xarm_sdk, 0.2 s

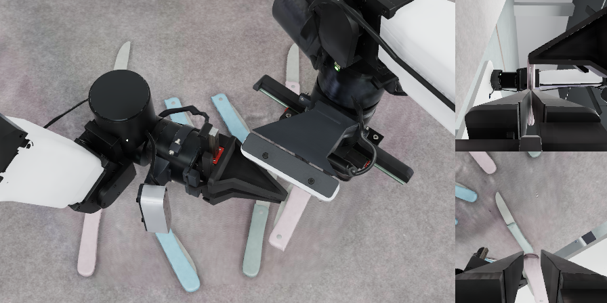R 244 -119 137, -15 9 -98, -63 -78 2, 19. L 220 -79 128, -44 -90 2, 1 2 100, 2. Camera 2 -15 723, 41 -2 -91, -1 -100 2
right.set_servo_cartesian([244.5, -119.0, 136.7, 178.6, 10.3, -39.1])
right.set_gripper_position(173)
left.set_servo_cartesian([220.2, -78.7, 127.7, 88.8, 0.3, -26.1])
left.set_gripper_position(14)

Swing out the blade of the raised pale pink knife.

right.set_gripper_position(0)
left.set_gripper_position(0)
